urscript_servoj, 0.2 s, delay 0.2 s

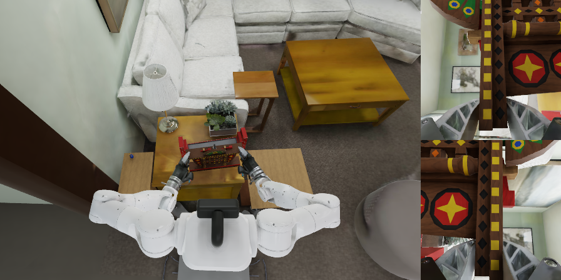R joints -48 -29 -7 -95 -22 16 -46, 498 -157 242, 88 47 -2, 2 0 100, 22. L joints 39 -27 26 -106 8 31 58, 458 145 242, 92 -38 -2, -2 0 -100, 22. Camera -98 8 1389, 50 1 -87, 0 -100 -1
servoj([-0.8378, -0.5099, -0.1205, -1.6644, -0.3780, 0.2850, -0.8083]) # right
rq_move(203) # right
servoj([0.6865, -0.4700, 0.4556, -1.8574, 0.1459, 0.5488, 1.0079]) # left
rq_move(203) # left

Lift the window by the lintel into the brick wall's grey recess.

servoj([-0.7534, -0.5801, -0.0837, -1.5250, -0.3615, 0.1733, -0.7443]) # right
rq_move(255) # right
servoj([0.6742, -0.5243, 0.3477, -1.7861, 0.1343, 0.5311, 0.9195]) # left
rq_move(255) # left
